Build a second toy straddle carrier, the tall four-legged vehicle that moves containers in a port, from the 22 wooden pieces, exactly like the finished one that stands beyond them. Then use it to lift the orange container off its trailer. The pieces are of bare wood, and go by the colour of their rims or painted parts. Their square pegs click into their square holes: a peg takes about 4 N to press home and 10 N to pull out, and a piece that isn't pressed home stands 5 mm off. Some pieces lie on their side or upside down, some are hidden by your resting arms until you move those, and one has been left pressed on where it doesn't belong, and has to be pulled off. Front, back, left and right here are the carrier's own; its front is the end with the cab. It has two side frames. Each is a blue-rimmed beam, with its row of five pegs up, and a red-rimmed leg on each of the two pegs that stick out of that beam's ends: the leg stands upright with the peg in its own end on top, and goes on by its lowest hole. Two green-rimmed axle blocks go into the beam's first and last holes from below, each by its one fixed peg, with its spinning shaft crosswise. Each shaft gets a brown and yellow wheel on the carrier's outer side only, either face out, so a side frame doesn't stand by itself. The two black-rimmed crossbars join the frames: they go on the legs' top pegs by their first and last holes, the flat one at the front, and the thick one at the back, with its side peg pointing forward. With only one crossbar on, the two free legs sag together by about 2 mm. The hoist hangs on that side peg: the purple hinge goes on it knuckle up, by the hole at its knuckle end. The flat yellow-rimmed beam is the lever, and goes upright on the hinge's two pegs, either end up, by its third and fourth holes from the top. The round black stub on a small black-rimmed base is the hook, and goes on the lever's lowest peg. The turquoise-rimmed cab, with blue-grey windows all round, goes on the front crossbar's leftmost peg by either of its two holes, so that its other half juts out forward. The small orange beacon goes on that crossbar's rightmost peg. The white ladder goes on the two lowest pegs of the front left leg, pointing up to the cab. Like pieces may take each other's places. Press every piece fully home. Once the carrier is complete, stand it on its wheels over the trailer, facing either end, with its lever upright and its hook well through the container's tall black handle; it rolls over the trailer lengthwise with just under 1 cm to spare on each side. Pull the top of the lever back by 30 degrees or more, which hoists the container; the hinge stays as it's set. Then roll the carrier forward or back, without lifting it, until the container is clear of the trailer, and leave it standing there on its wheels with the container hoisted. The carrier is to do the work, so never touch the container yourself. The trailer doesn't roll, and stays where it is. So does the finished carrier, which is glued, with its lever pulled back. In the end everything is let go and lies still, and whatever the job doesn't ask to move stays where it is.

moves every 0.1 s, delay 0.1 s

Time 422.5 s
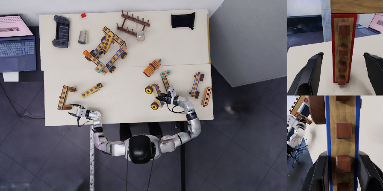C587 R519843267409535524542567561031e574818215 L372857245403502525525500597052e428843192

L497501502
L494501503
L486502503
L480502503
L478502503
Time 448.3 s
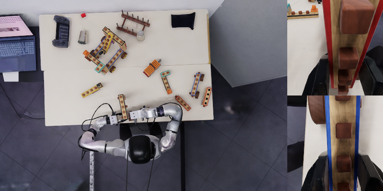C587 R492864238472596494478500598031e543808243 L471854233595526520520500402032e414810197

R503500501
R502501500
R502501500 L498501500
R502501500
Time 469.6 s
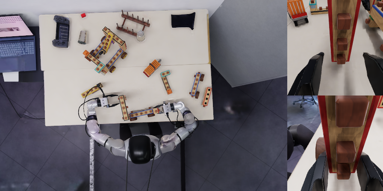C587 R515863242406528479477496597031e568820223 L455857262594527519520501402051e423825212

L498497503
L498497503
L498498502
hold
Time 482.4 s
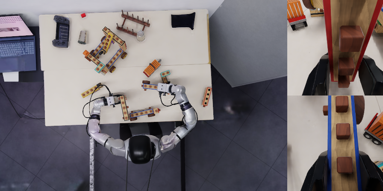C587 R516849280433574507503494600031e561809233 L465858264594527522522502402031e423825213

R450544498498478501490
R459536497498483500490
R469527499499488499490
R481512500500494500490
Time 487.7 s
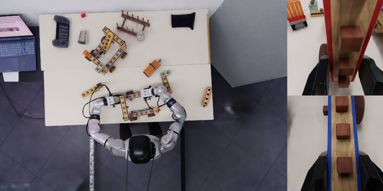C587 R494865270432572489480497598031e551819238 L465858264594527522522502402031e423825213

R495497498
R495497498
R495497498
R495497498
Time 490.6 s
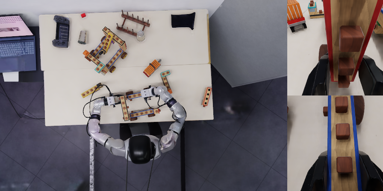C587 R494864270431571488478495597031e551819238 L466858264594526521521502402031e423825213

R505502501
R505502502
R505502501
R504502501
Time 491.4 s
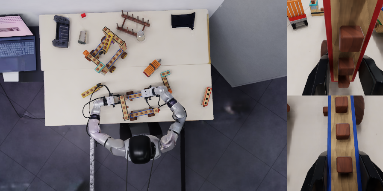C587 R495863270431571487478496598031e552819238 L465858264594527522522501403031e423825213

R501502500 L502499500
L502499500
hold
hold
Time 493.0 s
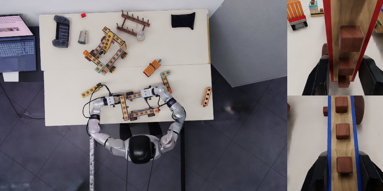C587 R494864269431571486477497597031e551819238 L465858264594527522522502402031e423825213

R498497501
R497497503
R497497503
R497498503
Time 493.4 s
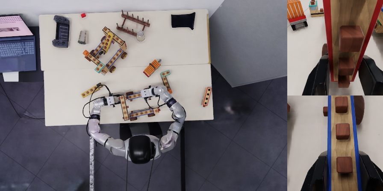C587 R494864270431571486478497597031e550819238 L465858264594527522522502402031e423825213

R497498502
R497499502
R497499501
R498499499
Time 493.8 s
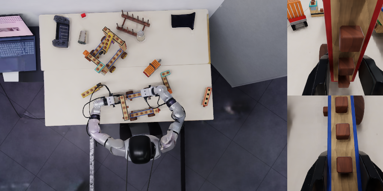C587 R494865270431571487478497598031e550819238 L465858264594527522522502402031e423825213

R498499498
R498499496
R498498496
R498498496
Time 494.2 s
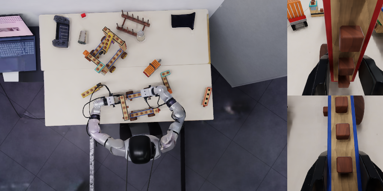C587 R494864270431571487478496597031e550819238 L465858264594527522522502402031e423825213

R497498496
R497497497
R497497497
R496496498
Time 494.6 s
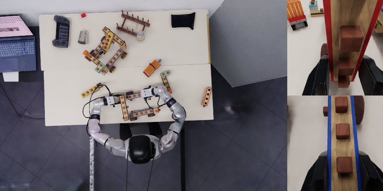C587 R494864270431572487478496597031e551819238 L465858264594527522522502402031e423825213

R496496499
R496497500
R496497501
R495497502
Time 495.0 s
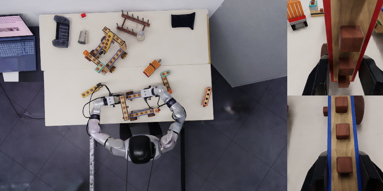C587 R494864270432572487478497598031e551819238 L465858264594527522522502402031e423825213

R495498501
R495498499
R494498498
R493498497
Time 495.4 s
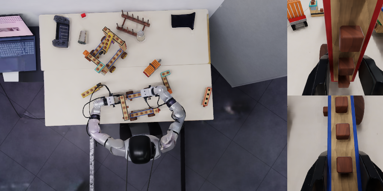C587 R494864270431572487478497598031e550819238 L465858264594527522522502402031e423825213

R493498497
R493498497
R494497497
R494497497
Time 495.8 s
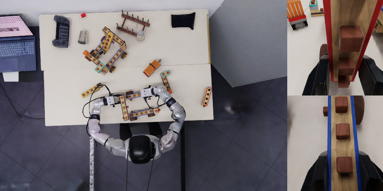C587 R493865270432572487479497598031e550819238 L465858264594528522522502403031e423825213

R493497497
R494497498
R494497498
R495497498
R496498499
R496498499
R496498499
R497498499
R497498499
R497498499
R497498499
R497498499
R497498499
R497498499
R497498499
R498498499
R497498499
R501498500
R504498500
R507498501
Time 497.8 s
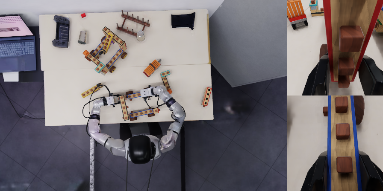C587 R493864270431572487478497598031e550819238 L465858264594528522522502403031e423825213

R509499501
R508500501
R508502501 L496502501
R507502501 L496501501
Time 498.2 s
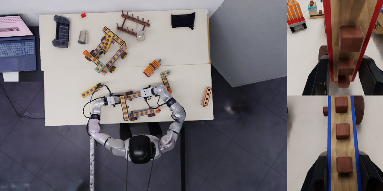C587 R493864270430570487477495597031e550819238 L466858264594526521521503402031e423825213

R506501501 L496501501
R505502501 L497501500
R505502500 L497501500
R505501501 L498501500
R506501501 L498501501
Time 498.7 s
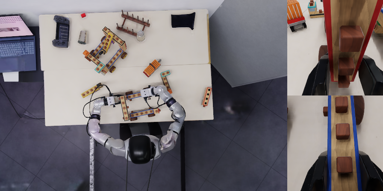C587 R493864270430570486477496597031e550819238 L466858264594527521521502402031e423825213

R506501501
R506501501
R506501501
R506501501
R505501501
R503501500
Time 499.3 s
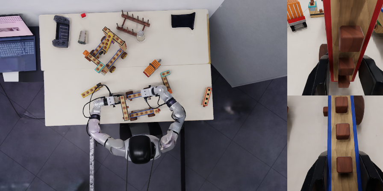C587 R494864270430570485476497597031e550819238 L465858264594527522522502402031e423825213

R502501501
R503503503 L502498499
R503503503 L502498499
R502503502 L502498499
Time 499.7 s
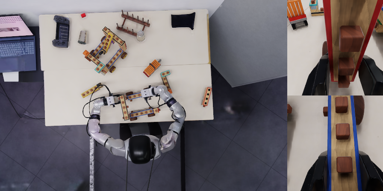C587 R494863270430570485476497597031e551819238 L465859264594527522522501403031e423825213

R502502501
R502501501
hold
hold
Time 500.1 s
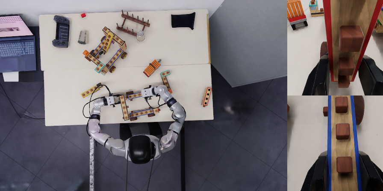C587 R495864270431571486477497597031e551819238 L465858264594527522522502402031e423825213

hold
R500502500
R501503501499500499490
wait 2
R498499499
R498499499
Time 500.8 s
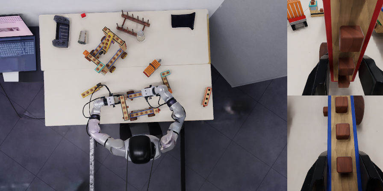C587 R495865270431571486478498597031e550819238 L465858264594527522522502402031e423825213

R498499499
R499499499
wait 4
R500498500
R500496499
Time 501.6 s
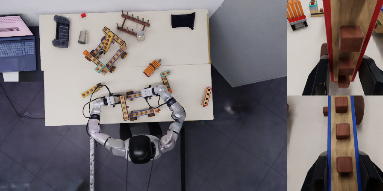C587 R495864270431571486477498597031e550819238 L465858264594527522522502402031e423825213

R500497499
hold
R499499500
R498499500
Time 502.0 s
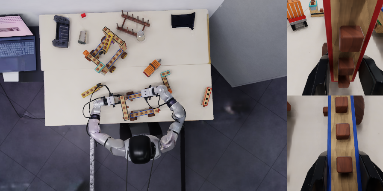C587 R494864269432572485477498597031e551819238 L465858264594527522522502402031e423825213

R497499500
R497499500
R497499500
R496499499
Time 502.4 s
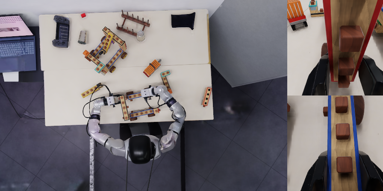C587 R494864270432572486477498597031e550819238 L465858264594527522522502402031e423825213

R496499499
R495499499
R494499498
R493500498
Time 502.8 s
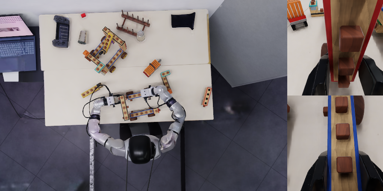C587 R494864270432572486478498597031e550819238 L465858264594527522522502403031e423825213

R494500498
R495499498
R495499498
R495499498
R495499498
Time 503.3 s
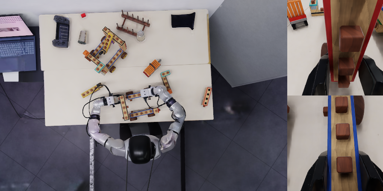C587 R494864270432572486478498598031e550819238 L465858264594528522522502403031e423825213

R495499498
R496499499
R497499499
R497499499
R497499499
R497499499
R497499499
R497499499
R497499499
R497499499
R497499499
R497499499
R497499499
R498499499
R498499499
R501499500
R504499500
R506499501
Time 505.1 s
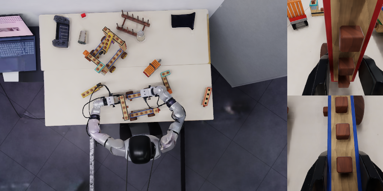C587 R493864270431571486478497597031e550819238 L466858264594527521521502402032e423825213

R511500501 L497501500
R510500501 L497501500
R508500501 L497502501
R506501500 L497502501
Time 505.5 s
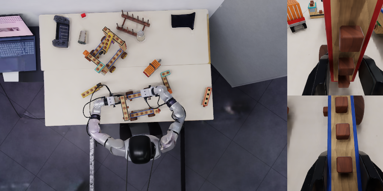C587 R494863270431571486477497597031e550819238 L466858264594526521521502402032e423825213

R505501500 L496502501
R504500500 L497501500
R504500500 L498501500
R504501500
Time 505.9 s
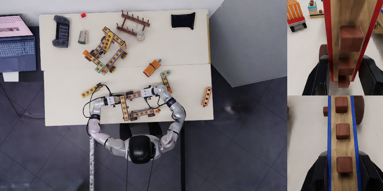C587 R494864270431571486478497597031e550819238 L466858264594527521521502402032e423825213

R504500500
R504500500
R504500500
R503500500
R502501501
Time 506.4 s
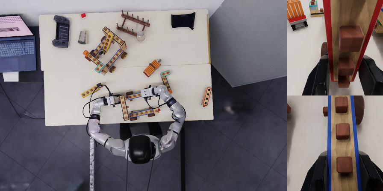C587 R494863269431571485477498597031e551819238 L465858264594527522522502403032e423825213

R503502502
R503502502
R502501502
R502501501
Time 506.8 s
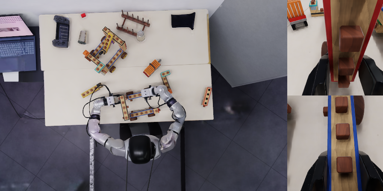C587 R494863270431571485477498597031e551819238 L465858264594527522522502403032e423825213

hold
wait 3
R500502501
R500503502
R500503502
